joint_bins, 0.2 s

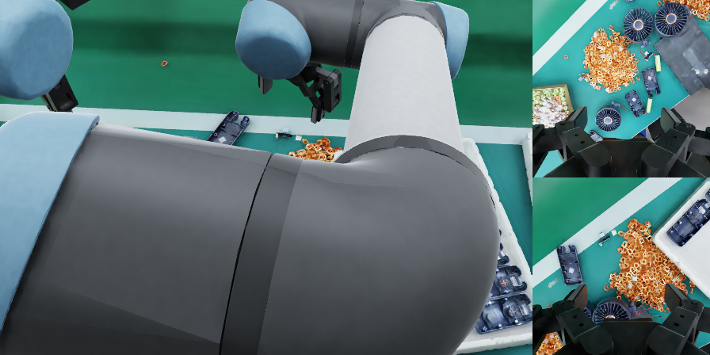R joints -190 -93 118 -116 -90 24, 450 -123 177, 1 0 -100, -56 -83 0, 85. L joints -205 -116 116 -89 -90 17, 330 175 302, -1 0 -100, -67 -75 1, 85. Camera -114 -116 838, 54 3 -84, 5 -100 0

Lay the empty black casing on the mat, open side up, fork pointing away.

143 153 131 100 128 135 255 128 128 128 128 128 128 255
